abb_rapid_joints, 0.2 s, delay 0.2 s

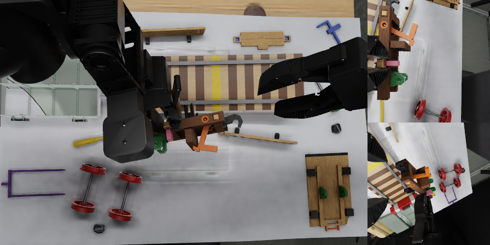R joints -73 -71 81 -96 -18 -48 64, 364 -182 222, -14 70 -70, 48 67 57, 54. L joints -80 31 -89 -94 11 -24 -77, 331 -24 155, -37 -32 -87, -17 95 -28, 14. Camera 295 -1 699, 7 -10 -99, -1 -100 9
T_ROB_R: MoveAbsJ [-73.3,-71.1,80.6,-96.3,-17.9,-47.8,64.3], vmax, fine, tool0;
T_ROB_R: g_MoveTo 53.9;
T_ROB_L: MoveAbsJ [-80.4,31.1,-88.9,-94.0,10.6,-24.1,-77.3], vmax, fine, tool0;
T_ROB_L: g_MoveTo 14.1;

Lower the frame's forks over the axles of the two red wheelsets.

T_ROB_R: MoveAbsJ [-68.6,-73.8,75.8,-111.2,-4.4,-38.3,49.0], vmax, fine, tool0;
T_ROB_R: g_MoveTo 71.6;
T_ROB_L: MoveAbsJ [-76.6,36.5,-86.0,-87.4,16.5,-33.0,-74.7], vmax, fine, tool0;
T_ROB_L: g_MoveTo 0.0;
